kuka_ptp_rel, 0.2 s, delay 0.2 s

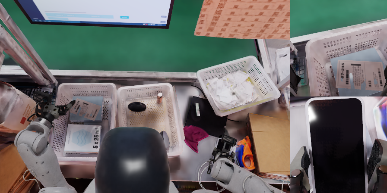R joints -61 10 14 -129 28 43 -19, 274 -457 48, 53 -29 -80, -40 -91 7, 83. L joints 82 -83 -124 -126 50 -32 -62, 460 357 307, 93 -24 -26, -25 -97 0, 121. Camera 42 -32 1259, 41 0 -91, 3 -100 1

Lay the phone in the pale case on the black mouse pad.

R: PTP_REL {A1 -0.04, A2 -0.12, A3 -0.04, A4 0.04, A5 0.01, A6 0.04, A7 -0.03}
R: GRIP(42.9)
